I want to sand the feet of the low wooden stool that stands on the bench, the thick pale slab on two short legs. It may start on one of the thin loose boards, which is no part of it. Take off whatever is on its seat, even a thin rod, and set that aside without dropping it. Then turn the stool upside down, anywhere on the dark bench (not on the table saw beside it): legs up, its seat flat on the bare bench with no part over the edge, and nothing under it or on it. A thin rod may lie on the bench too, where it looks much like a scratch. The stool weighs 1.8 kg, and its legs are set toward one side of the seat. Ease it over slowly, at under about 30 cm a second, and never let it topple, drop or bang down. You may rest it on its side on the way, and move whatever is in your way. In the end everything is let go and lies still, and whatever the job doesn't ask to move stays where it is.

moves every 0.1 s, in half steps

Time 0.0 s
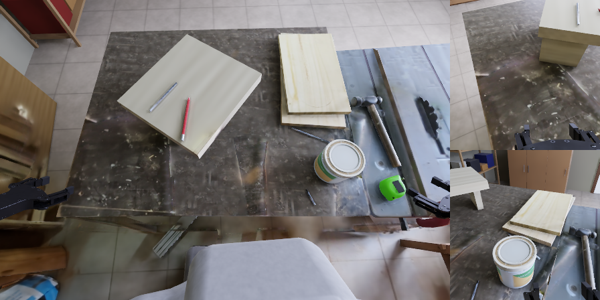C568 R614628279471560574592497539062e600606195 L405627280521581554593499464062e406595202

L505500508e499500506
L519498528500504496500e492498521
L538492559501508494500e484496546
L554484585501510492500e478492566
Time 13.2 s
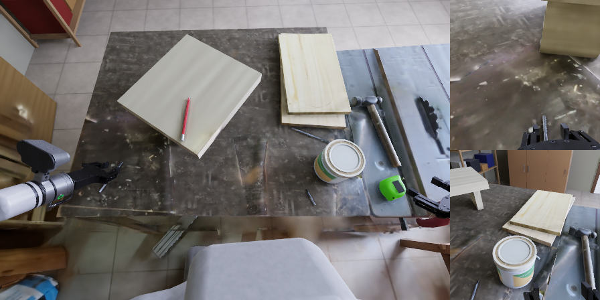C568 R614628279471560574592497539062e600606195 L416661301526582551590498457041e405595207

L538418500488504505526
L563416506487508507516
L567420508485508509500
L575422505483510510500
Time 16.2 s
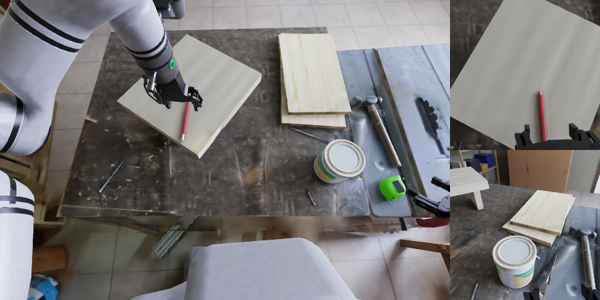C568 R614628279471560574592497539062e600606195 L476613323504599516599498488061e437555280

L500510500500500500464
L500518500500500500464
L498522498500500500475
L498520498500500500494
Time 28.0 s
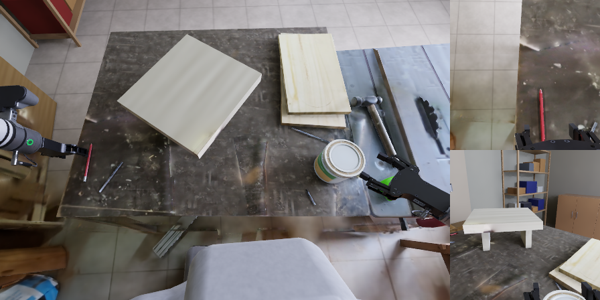C568 R583621290438534571574495567062e599606194 L391653308501598517600499505061e397576241

R410462521525484530500e495500494
R419464520523488532500e495500494
R432468520519494534500e495500494
R444476521514502537500e493500495
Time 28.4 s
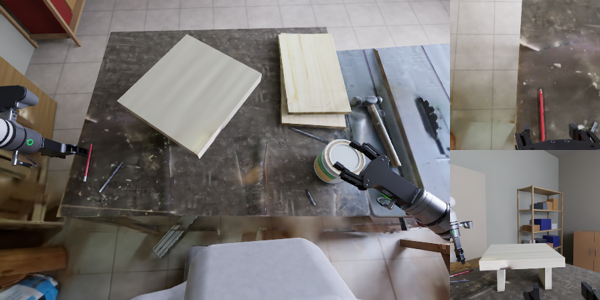C568 R564613294426503568568499574062e598606193 L391653308501598517600499505061e397576241

R454488522508508537500e493500493
R466504523501510534500e493500495
R474520523495514531500e495500494
R476536520488516527500e493500495
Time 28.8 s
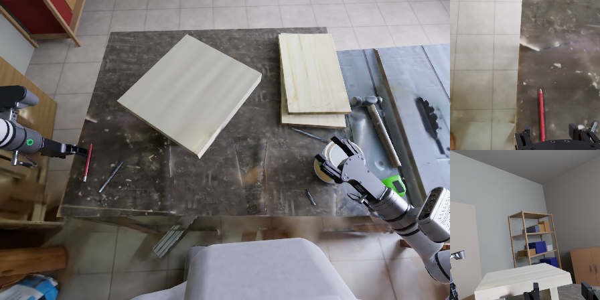C568 R556615299433486573571514568062e597606191 L391653308501598517600499505061e397576241

R477554516484516524500e493500495
R479568512480516520500e496500496
R476578504475514516500e495500494
R476582496475512512500e495500494
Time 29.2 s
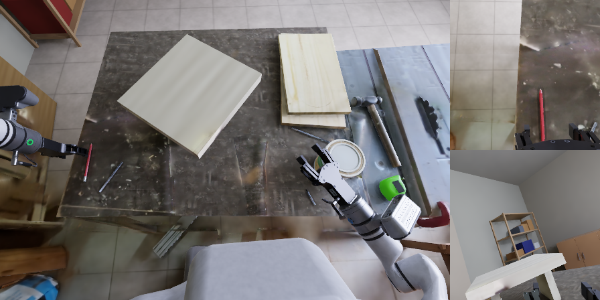C568 R550629300442489581575533558062e596606190 L391653308501598517600499505061e397576241

R475584488475510508500e495500494
R474580484474508504500e495500494
R476572480478506502500e495500494
R480558480482504502500e498500498
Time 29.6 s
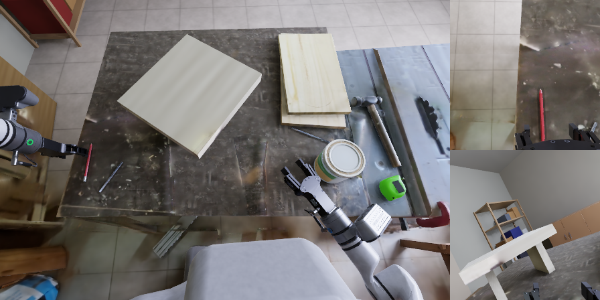C568 R544644297446501584576543548062e596606190 L391653308501598517600499505061e397576241

R484546483486502501500e498500498
R493526491492502501500e498500500
R498512496e498500500
hold
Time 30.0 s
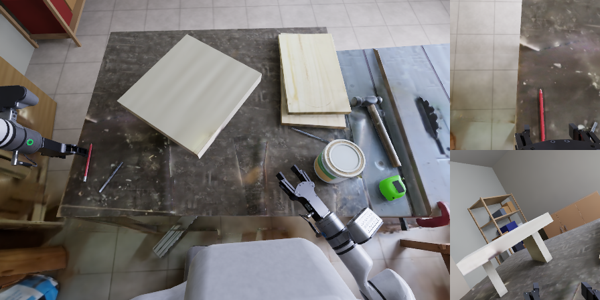C568 R543649295447505585576546545062e595606190 L391653308501598517600499505061e397576241

hold
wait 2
R498502504e500502504
R496498520502500498500e503506516
R488494541508500495500e507514533
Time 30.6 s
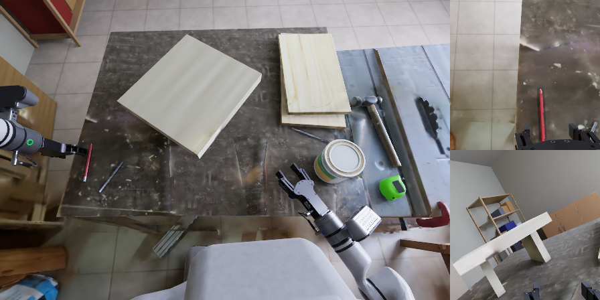C568 R542649297448505585577544545062e596607192 L391653308501598517600499505061e397576241

R477488558509500493500e507520552
R465488572509500493500e508522564
R451486581511496491500e505524578
R435488582509494489500e500522588
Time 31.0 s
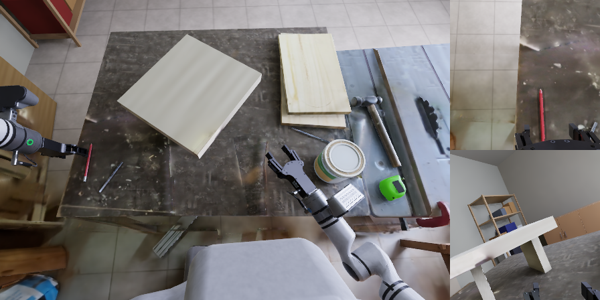C568 R535648312448503585580535548062e597611205 L391653308501598517600499505061e397576241

R419488580507490487500e497518595
R400490574505486486500e491512601
R387492563506482481500e484508606
R374494546504478482500e476502605
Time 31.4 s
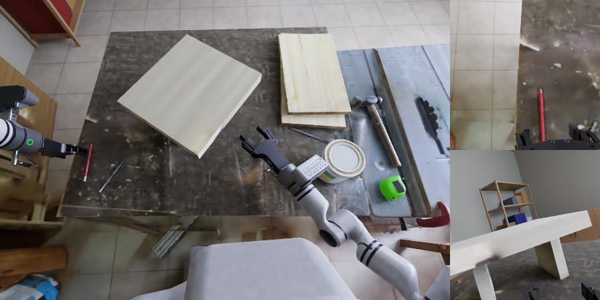C568 R516648325440508580579522557062e595613224 L391653308501598517600499505061e397576241

R368496530504474482500e471494599
R365496513502472480500e467490594
R369498498504472478500e464486584
R378496485504472482500e463482574
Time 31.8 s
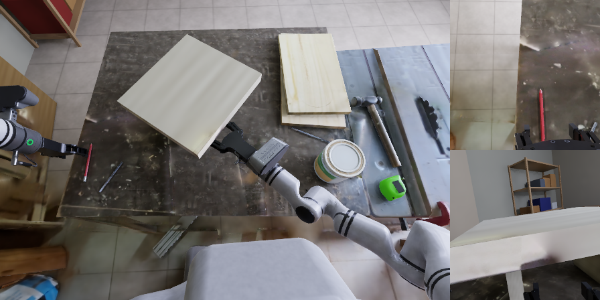C568 R493648328430516569571510570062e589611241 L391653308501598517600499505061e397576241

R396498480504472484500e466482563
R416500478503476486500e470484549
R438500480503482488500e477486534
R460498486501490494500e484492522
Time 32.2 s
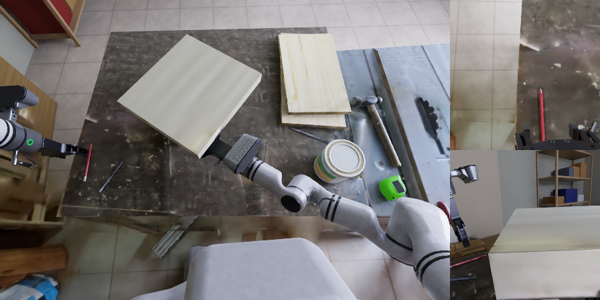C568 R475649323421523557559500581062e583608251 L391653308501598517600499505061e397576241

R484496496e493496511
R494498499
hold
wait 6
R489502509
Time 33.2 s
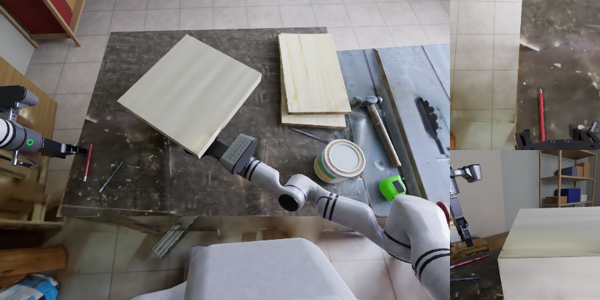C568 R474649323421523557558500581062e582608252 L391653308501598517600499505061e397576241

R477506516
R470506519
R466506519
R470504519
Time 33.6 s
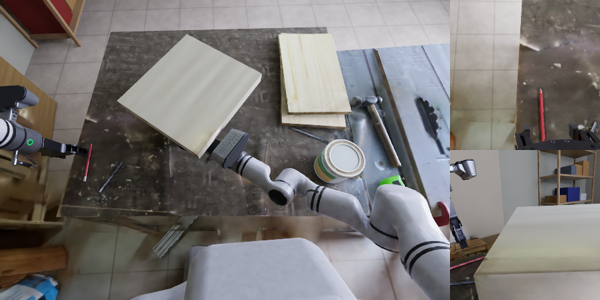C568 R469651327421523557559501581062e575606257 L391653308501598517600499505061e397576241

R473502513
R479502510
R486500505
R488500505
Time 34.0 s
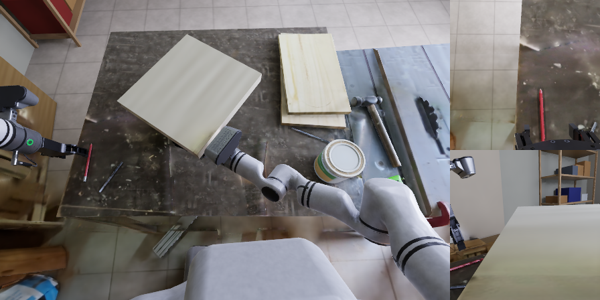C568 R465651329421523557558500581062e570605259 L391653308501598517600499505061e397576241

R490502505
R488502505
R490500505e483488514
R490500505
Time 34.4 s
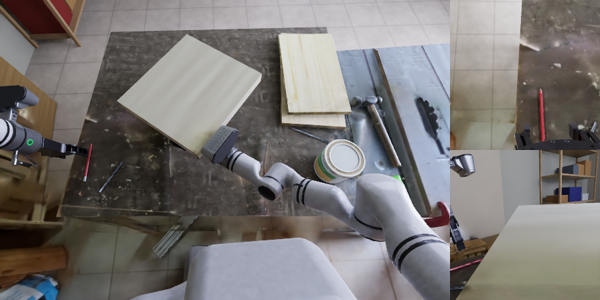C568 R463652330421523556558500581062e567603261 L391653308501598517600499505061e397576241

R493498509
R493500507
R494500501500500500460
R498500500500500500460
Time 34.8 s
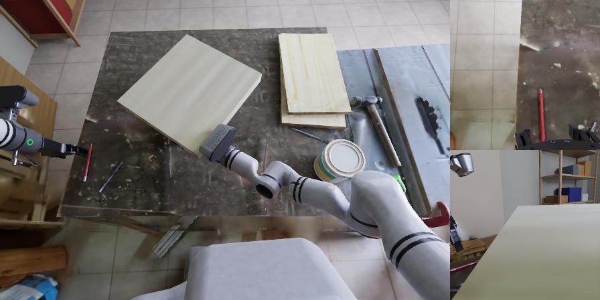C568 R462652331421523557558500581040e566602262 L391653308501598517600499505061e397576241

R500500500500500500460
R500500500500500500470
R500500500500500500471
R500500500500500500471
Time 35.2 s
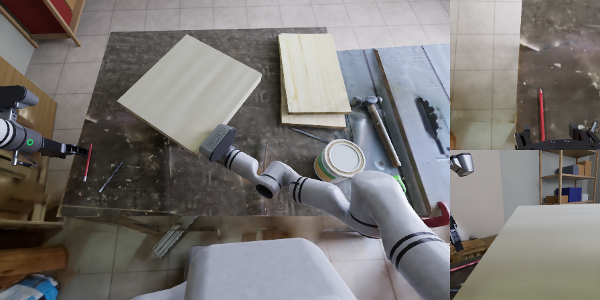C568 R462652331421523557558500581031e566602262 L391653308501598517600499505061e397576241

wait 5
R500474500489500509490
R500450502479502516490
R500426504474502523490
R501416506474502527490
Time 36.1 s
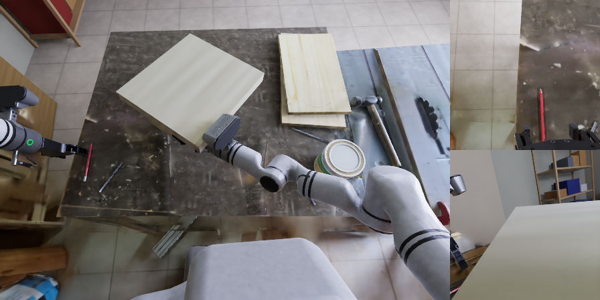C568 R463645331419524553558518580031e572600264 L391653308501598517600499505061e397576241

R498420502474500525490
R496422500474500525490
R494424501474500525490
R494428501474500525490
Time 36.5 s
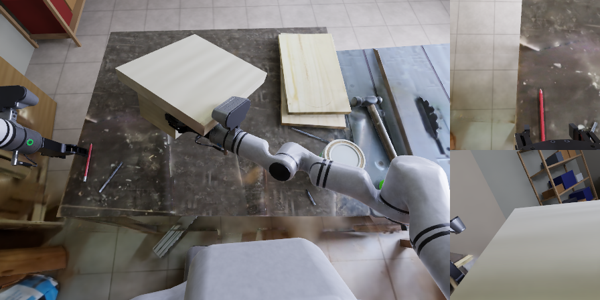C568 R463633332416522550554543573032e577595267 L391653308501598517600499505061e397576241

R494430499474498525490
R494434499476498522490
R492440497478498520490
R492442497476498522490
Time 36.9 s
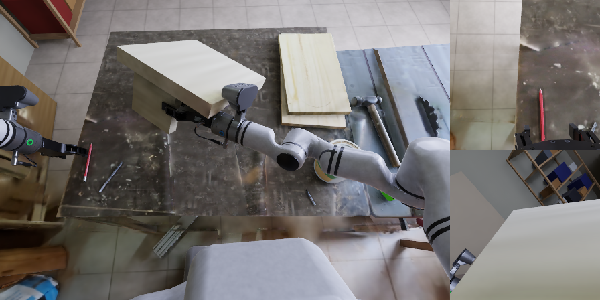C568 R463623332413519546547564561032e580587272 L391653308501598517600499505061e397576241

R493446495476498522490
R493448495478498522490
R491454495478498522490
R491458495478498522490
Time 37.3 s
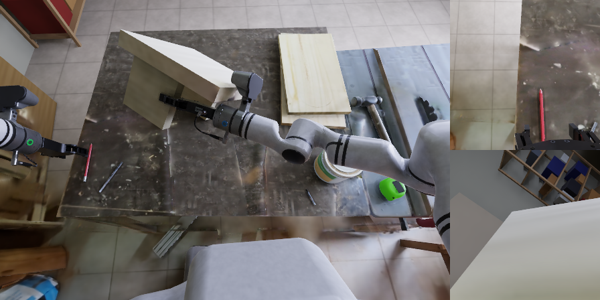C568 R463616332411515543536581546033e580580275 L391653308501598517600499505061e397576241

R493464495478498522490
R494468497476498522490
R494474497476498520490
R493478495478496520490
